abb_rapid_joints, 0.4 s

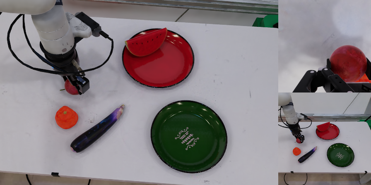R joints -126 -43 -28 -99 -62 -94 39, 434 226 63, 0 0 -100, -11 -99 0, 58. Camera 198 -174 813, 39 26 -88, 57 -82 0
MoveAbsJ [-125.7,-43.1,-27.7,-99.3,-61.8,-93.6,39.4], vmax, fine, tool0;
g_MoveTo 58.1;

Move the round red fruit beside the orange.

MoveAbsJ [-118.0,-28.7,-30.2,-108.9,-64.2,-99.9,41.3], vmax, fine, tool0;
g_MoveTo 17.4;
